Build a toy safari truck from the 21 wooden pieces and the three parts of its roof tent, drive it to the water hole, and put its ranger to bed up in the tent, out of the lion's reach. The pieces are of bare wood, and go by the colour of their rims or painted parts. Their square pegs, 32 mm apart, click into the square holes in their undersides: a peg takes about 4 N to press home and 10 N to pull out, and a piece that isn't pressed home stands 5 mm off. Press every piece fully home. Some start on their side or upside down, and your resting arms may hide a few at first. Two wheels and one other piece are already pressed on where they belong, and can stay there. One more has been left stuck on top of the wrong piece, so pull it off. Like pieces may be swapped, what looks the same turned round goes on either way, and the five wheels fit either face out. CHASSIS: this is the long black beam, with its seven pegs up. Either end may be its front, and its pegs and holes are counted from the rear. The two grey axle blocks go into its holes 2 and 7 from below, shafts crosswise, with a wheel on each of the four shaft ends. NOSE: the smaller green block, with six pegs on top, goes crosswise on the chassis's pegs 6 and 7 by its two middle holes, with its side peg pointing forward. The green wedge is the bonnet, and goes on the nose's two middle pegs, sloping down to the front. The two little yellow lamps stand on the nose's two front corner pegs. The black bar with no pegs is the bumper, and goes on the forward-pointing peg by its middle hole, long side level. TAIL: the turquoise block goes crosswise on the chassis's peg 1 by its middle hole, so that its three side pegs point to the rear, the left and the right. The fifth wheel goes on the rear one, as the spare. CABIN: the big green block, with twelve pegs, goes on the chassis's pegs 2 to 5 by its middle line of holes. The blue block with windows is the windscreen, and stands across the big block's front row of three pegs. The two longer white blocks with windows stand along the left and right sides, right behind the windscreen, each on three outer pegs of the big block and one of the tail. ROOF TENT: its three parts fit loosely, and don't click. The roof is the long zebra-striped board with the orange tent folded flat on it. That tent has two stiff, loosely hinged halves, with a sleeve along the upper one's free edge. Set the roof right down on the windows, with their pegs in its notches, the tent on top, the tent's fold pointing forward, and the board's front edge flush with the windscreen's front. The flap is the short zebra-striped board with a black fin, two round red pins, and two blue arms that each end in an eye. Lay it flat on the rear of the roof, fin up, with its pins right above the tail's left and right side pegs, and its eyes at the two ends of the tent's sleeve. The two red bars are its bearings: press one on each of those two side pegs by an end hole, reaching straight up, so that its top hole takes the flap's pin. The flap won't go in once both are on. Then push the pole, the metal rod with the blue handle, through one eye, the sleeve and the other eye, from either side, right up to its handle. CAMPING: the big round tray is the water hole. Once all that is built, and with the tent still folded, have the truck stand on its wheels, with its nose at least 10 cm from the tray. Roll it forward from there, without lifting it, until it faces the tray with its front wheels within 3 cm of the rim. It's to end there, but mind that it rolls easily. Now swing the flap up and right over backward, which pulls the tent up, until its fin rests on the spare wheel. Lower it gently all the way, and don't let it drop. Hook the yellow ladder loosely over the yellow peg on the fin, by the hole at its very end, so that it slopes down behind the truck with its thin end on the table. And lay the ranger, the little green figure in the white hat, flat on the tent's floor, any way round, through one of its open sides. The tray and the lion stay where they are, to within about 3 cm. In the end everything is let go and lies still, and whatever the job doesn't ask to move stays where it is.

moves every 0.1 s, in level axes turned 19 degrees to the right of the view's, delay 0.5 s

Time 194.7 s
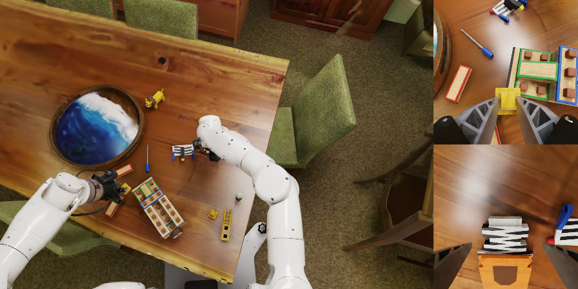C546 R533724513489597523409500459081e602622454 L476698436522589541588500453018e465598335

hold
hold
hold
L500504500501500498490
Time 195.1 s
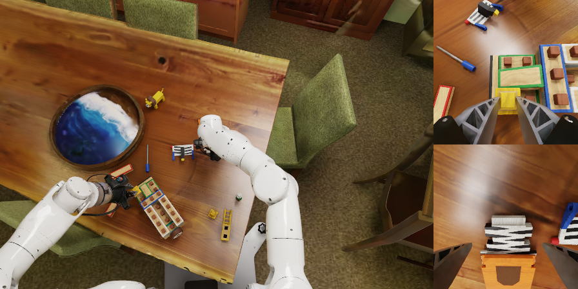C546 R533724513490597523409500458081e601621454 L481704437527587541583501444018e463602336

L500508499502500497490
L500506498
L500502499
hold
hold
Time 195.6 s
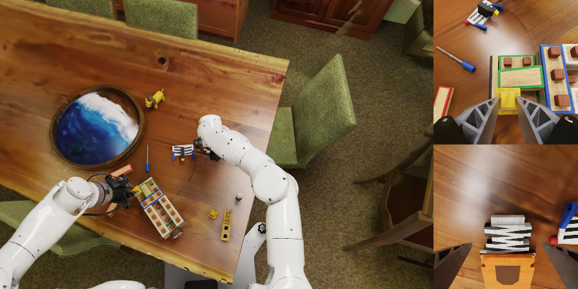C546 R533724513490597523409500458081e601621454 L481704437527587542583501444018e463603336

hold
hold
hold
hold
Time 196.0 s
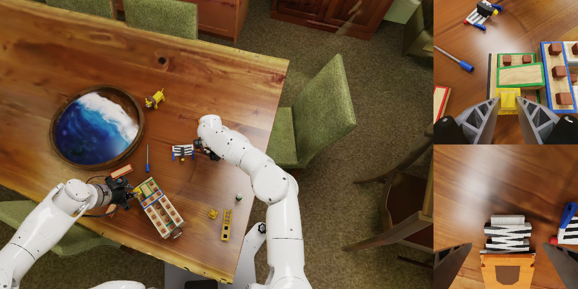C546 R533724513490597523409500458081e601621454 L481706437529586543583500444018e463605335

L500501501
L500503501
L500505500
L500506500
L500503500
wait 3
L500503499
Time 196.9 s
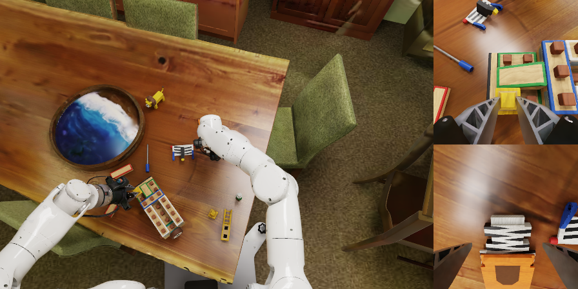C546 R533724513490597523409500458081e601621454 L481707437529586543583500444018e462606336

L500506499
L500509498499500500490
L500509497
L500507497
L502507495
L504506494
L504506494
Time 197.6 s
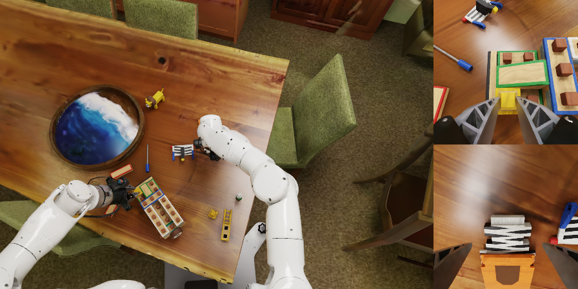C546 R533724513490597523409500458081e601621454 L481709437529586543583500444018e462607336

L503506494
L503506494
L504506494
L504506494
